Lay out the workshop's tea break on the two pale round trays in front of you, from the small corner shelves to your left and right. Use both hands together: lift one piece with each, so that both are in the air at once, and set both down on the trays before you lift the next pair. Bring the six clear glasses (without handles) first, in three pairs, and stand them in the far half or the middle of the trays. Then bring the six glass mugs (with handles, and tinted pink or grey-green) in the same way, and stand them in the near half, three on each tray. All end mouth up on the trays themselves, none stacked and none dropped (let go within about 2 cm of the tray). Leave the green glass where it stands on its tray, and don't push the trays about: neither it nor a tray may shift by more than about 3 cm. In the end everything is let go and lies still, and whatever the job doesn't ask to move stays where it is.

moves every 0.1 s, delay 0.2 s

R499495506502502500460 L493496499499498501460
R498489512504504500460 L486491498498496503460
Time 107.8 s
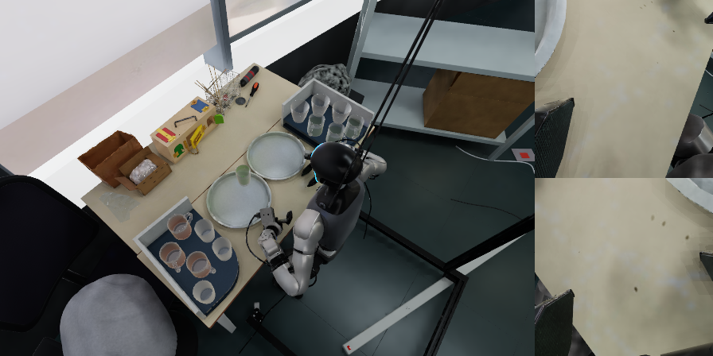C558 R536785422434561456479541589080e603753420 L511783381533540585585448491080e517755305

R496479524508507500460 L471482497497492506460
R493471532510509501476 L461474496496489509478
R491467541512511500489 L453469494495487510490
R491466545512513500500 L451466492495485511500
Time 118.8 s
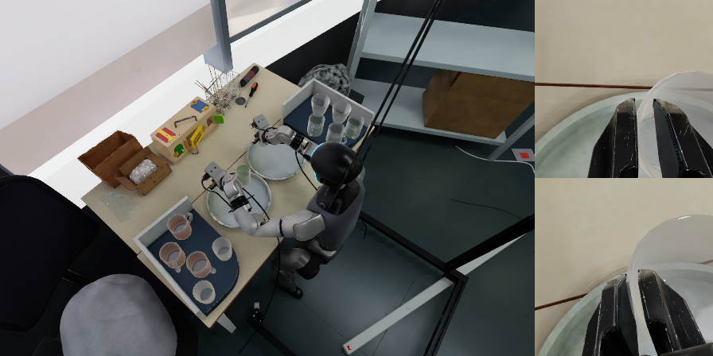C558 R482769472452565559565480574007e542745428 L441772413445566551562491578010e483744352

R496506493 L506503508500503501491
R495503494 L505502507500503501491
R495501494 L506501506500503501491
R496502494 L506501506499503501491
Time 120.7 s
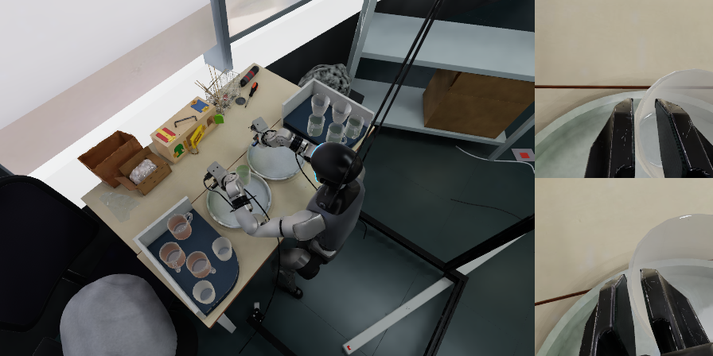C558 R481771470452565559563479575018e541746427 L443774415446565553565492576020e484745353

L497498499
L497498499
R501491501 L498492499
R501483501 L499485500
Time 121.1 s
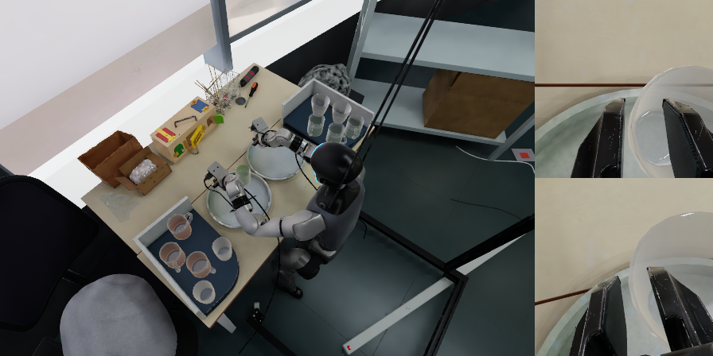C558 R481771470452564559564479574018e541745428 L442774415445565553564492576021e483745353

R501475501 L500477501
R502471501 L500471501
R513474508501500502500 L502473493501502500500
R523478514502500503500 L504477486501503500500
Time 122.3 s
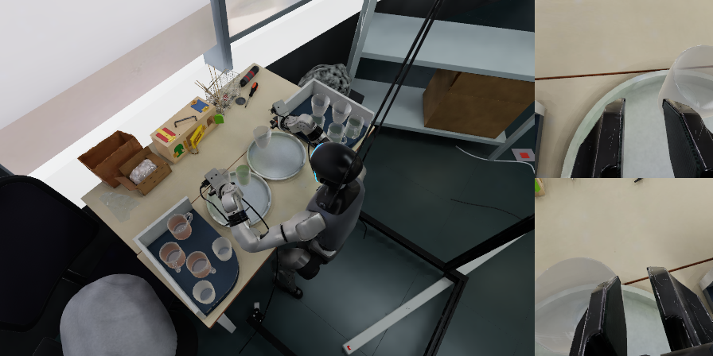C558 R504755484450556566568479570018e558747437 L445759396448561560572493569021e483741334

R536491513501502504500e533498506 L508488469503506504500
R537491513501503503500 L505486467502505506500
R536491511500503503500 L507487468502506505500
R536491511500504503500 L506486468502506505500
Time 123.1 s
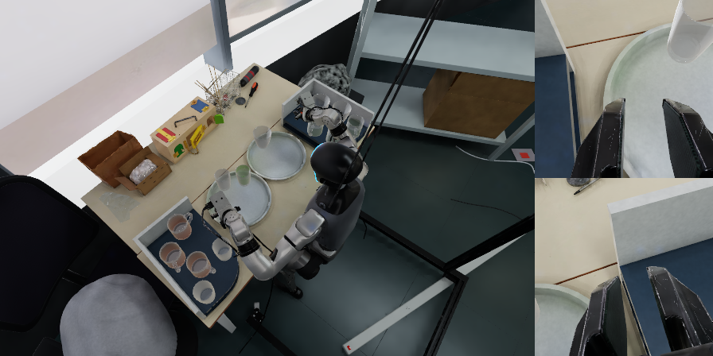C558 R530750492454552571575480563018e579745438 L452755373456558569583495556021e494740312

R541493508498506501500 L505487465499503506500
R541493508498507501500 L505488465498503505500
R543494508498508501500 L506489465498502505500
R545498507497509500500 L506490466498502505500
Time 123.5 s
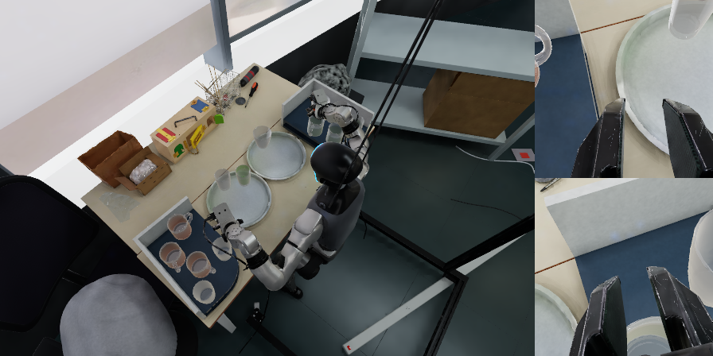C558 R544748495459554574578479559018e589742437 L456753361458558570586499552021e502739305

R544497507497509500500 L506492468498502504500
R530496505499507500500 L502492478499501504500
R527497504499506500500 L502494482499501503500
R526498504499506499500e514490494 L503498482
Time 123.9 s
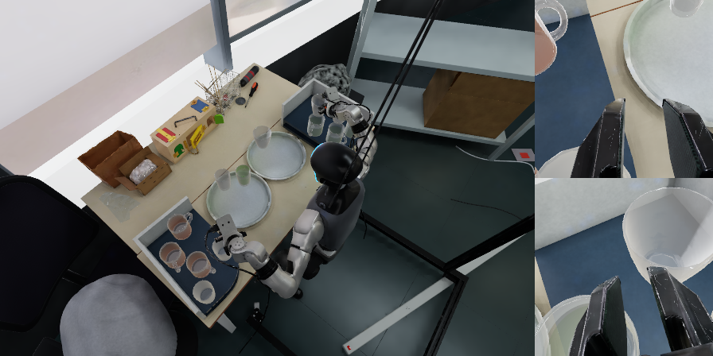C558 R557749496465557575583481553018e595740434 L458751351459557571587503549021e509738300

R528500504498507498500e515489493 L503500481497500501500
R521497504499505501500 L502500483
R517497503499505501500 L501499486
R516497503500504500500 L501500487
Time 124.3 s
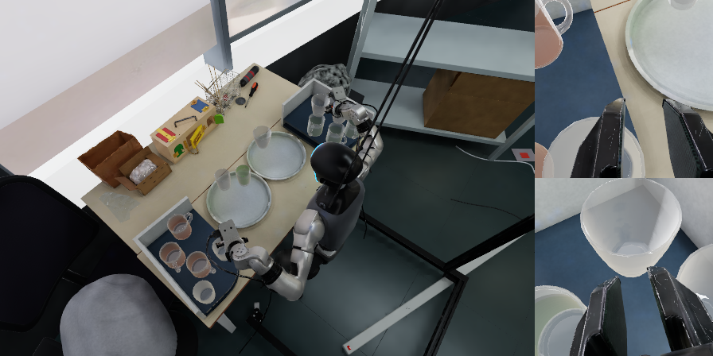C558 R564750497471559575585480549018e599738433 L460750347460557571589505546021e513738298

R515497503500504500500 L501501488
R516499502500504500500 L501502488498499500500
R515497503500504500500 L500502489
R516497503500504499500 L500501489
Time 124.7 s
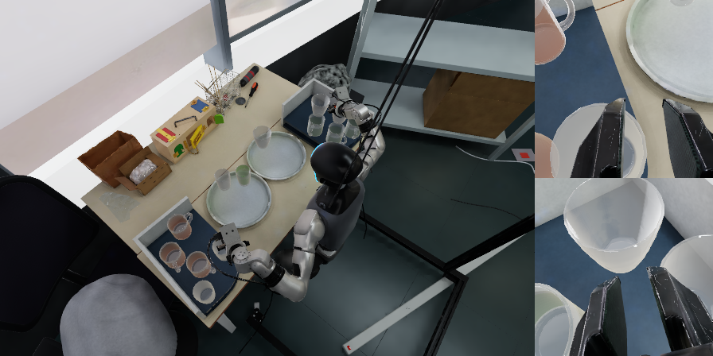C558 R567750497472560575586481547018e600737432 L461750344460557572589506546021e515738298

R514498503500504499500 L500501489
R512498503500504499500 L500501491
R509498502e505493498 L499502493
R509499502e505493498 L499502494
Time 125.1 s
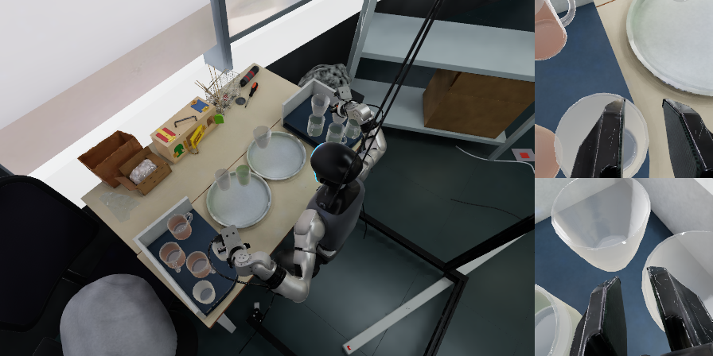C558 R569750497473560575587481546018e601737431 L462750343460557572589506545021e517738297

R505498502 L499502494
R505497502 L499502494498498499500
R505497502 L499502494498498499500
R503498501 L499501496
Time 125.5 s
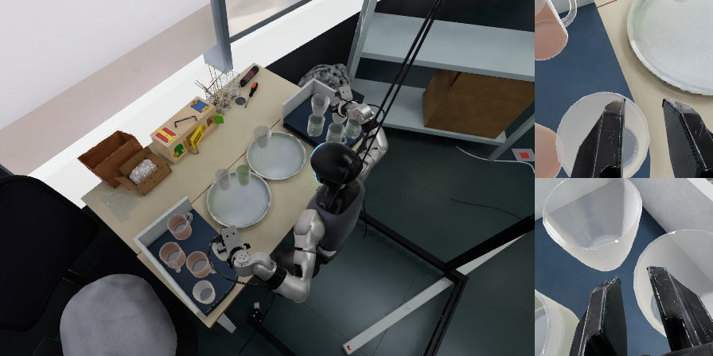C558 R571750498475560576588481544018e602736431 L462750342460557571589506545021e517738297

L499500498
hold
hold
hold
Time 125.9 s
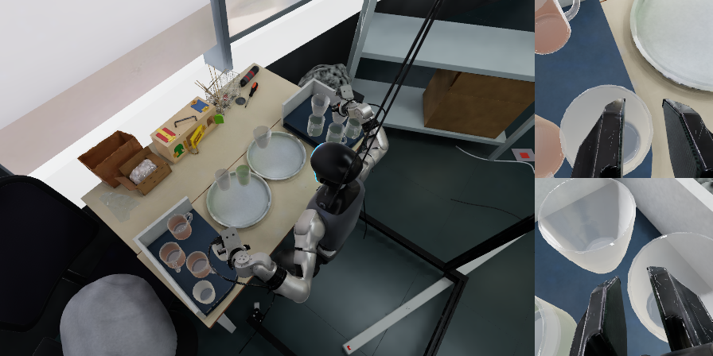C558 R572749498476560576588481544018e602735431 L461750341459558570588506546021e517737297

hold
R499507503498500499500 L500509503498500499500
R498514507497500498500 L499518505496500498500
R497522507496500498500 L499525506496500497500
R499524505496501497500 L500526506496500498500
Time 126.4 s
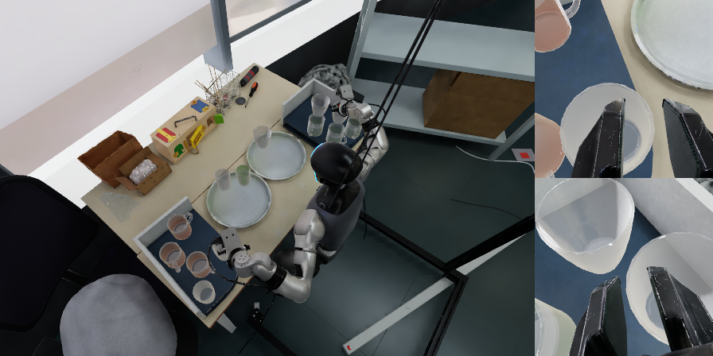C558 R571751499475562575588481544018e602735431 L461753341459560569588506547021e517738297

R500516503497501498500 L500517504
R500513501 L501512503
R501510501 L500509502
R500506501501500499482 L500506502500501500479
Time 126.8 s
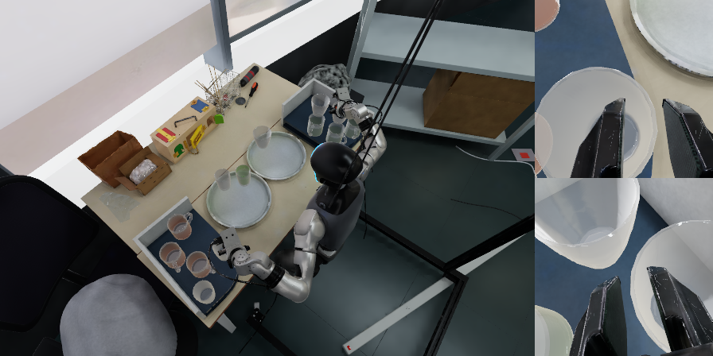C558 R571757500478565573588481544018e600736432 L461760342460564566588506547021e517739297

R500504500501500499482 L501504502500501500479
R499503499500499500493 L502503501500500499490
R499503499499500500493 L502503501501500499490
R500503499499500500493 L502503502501500499490
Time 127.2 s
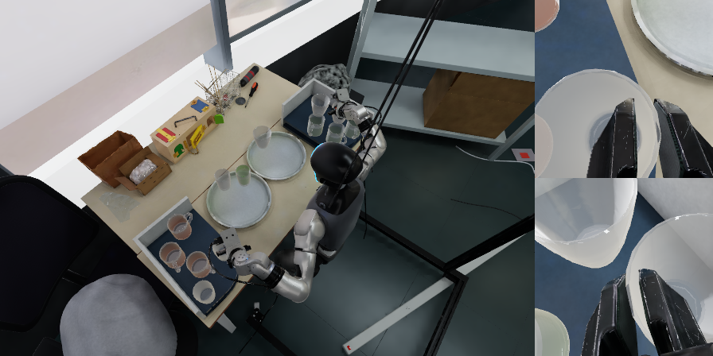C558 R571757501478564573588480544008e600736432 L461760343460563566588507547011e517739297

R500498499 L502497502
R500493499 L502492501
R500485499 L502485501
R500478500 L500478503
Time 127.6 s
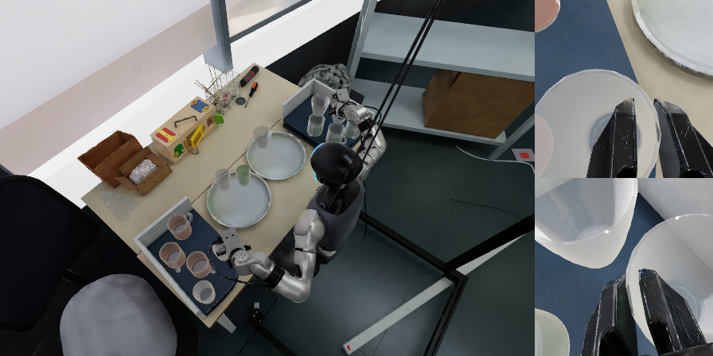C558 R571757500478565573588481544008e600736432 L461760342460564566588506548011e517739297

R498481502 L500484502
R498488502 L500492501
R499494501 L500497501
R499494501 L500497502
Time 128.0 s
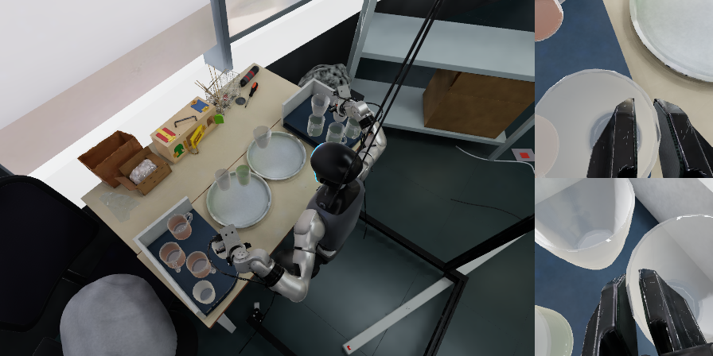C558 R571753500479566572588481544008e600733433 L461755343460564566588506547011e516737297

R499494501 L500498502
R499494502 L500498502
R499495502
R499496501
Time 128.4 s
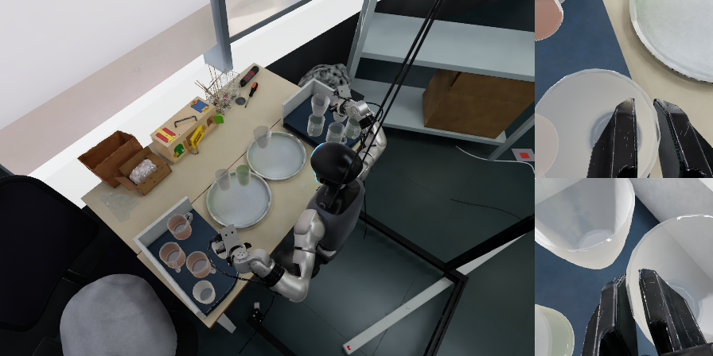C558 R571753500478566572588481544008e600733433 L461755343461564566588506547011e516737297

R499497501
hold
hold
hold
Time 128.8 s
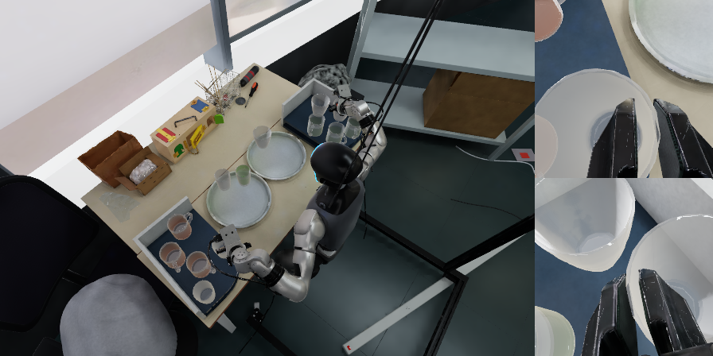C558 R571752500478565573588480544008e600733433 L461755343461563566588506547011e515737297

hold
R495491494502497500493 L499500505
R490482488504494500493 L497501511
R484473482507491500493 L496504516
R481469480508490501493 L497507518500500498491
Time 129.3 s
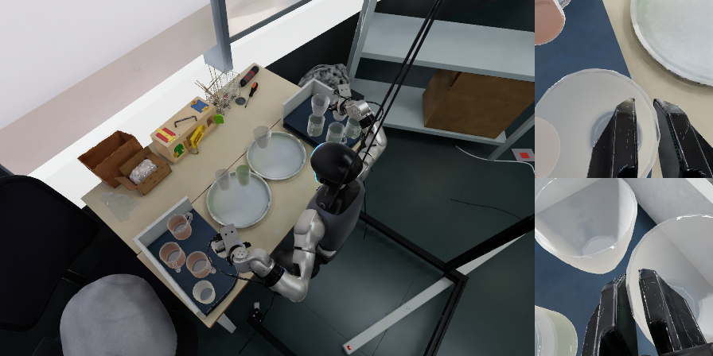C558 R570749499476563574587480546008e600733433 L460754344459562567588507547011e514737298

R481469479508490501493 L497507518
R479473478508489502493 L497507520501499498491
R476475479508489503493e505495497 L497507523
R474476480508489503493e505493497 L497507524
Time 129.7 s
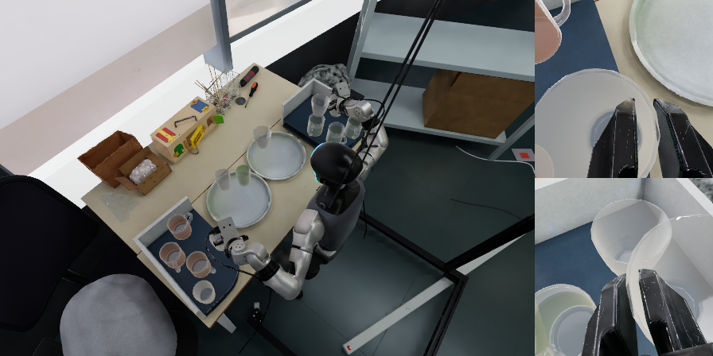C558 R563738492466555576581476554008e601732432 L458755351459561567588507548011e509738300

R469482479507488504493 L497508524
R464485479507487506493 L496508524499500498491
R464489479506488506493 L496508524
R464498479503489505493 L496508524
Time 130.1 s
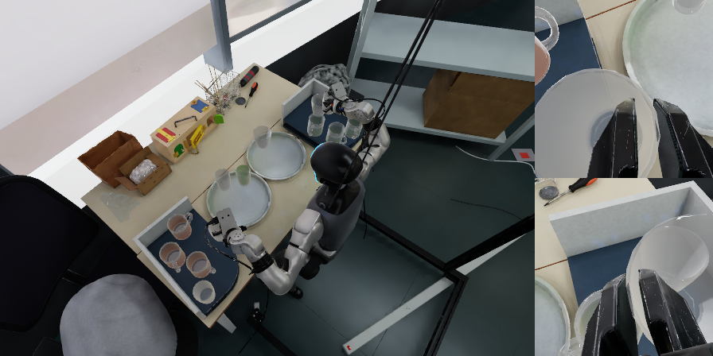C558 R554731486454547575574474562008e602730432 L456755359459560568588507547011e503738304

R463503479501489504493 L496508524
R462507479499489504493 L496507524499501498491
R475507486499492502493 L498507516
R476509486499493501493 L498506516
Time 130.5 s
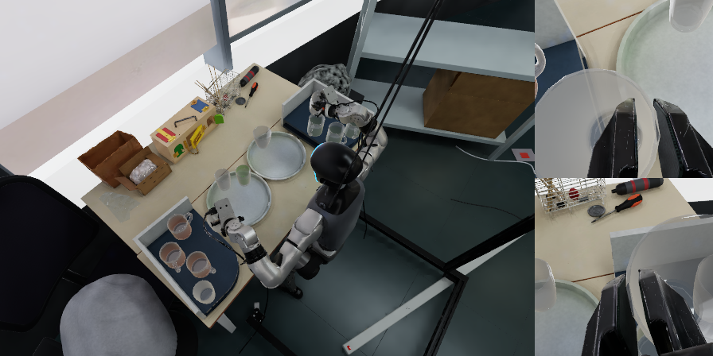C558 R541728478441539570566475570008e600731433 L454756368459560568588506547011e497738308

R472511485499492501493 L497503520
R465512480498490502493 L496501526
R476511486497494501493 L498505516
R477513486497494499493 L498507515
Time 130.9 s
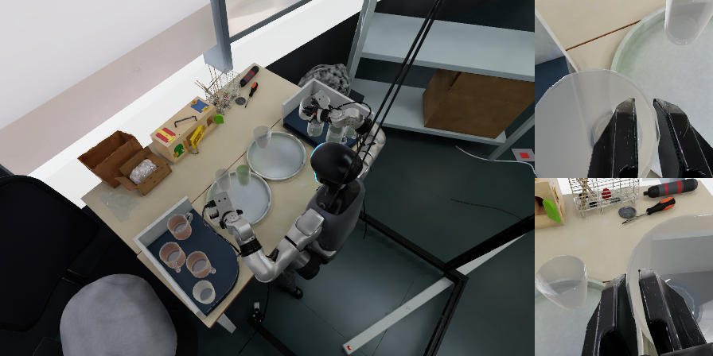C558 R529730472431537562558476578008e597730435 L452756377459560569588506547011e492737313

R473514484497493499493 L497504519
R467516480497491499493 L496501526
R478516486496495498493 L498506516
R479518486496495497493 L498507515497501499491
